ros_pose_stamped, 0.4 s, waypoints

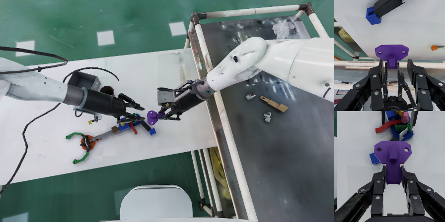R 347 -16 127, -10 53 -84, 99 10 -5, 24. L 347 67 147, 0 -73 -68, 100 6 -7, 39. Camera 138 0 809, 32 -6 -95, -2 -100 5
right_pose: {position: {x: 0.3465, y: -0.0156, z: 0.1274}, orientation: {x: -0.648, y: -0.708, z: -0.167, w: 0.225}}
right_gripper: {position: 0.0237}
left_pose: {position: {x: 0.3465, y: 0.0675, z: 0.1468}, orientation: {x: 0.618, y: 0.679, z: -0.296, w: 0.266}}
left_gripper: {position: 0.0391}

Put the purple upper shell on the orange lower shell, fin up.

right_pose: {position: {x: 0.3483, y: -0.0012, z: 0.1211}, orientation: {x: -0.663, y: -0.690, z: -0.173, w: 0.233}}
right_gripper: {position: 0.0000}
left_pose: {position: {x: 0.3466, y: 0.0671, z: 0.1468}, orientation: {x: 0.618, y: 0.679, z: -0.296, w: 0.265}}
left_gripper: {position: 0.0404}
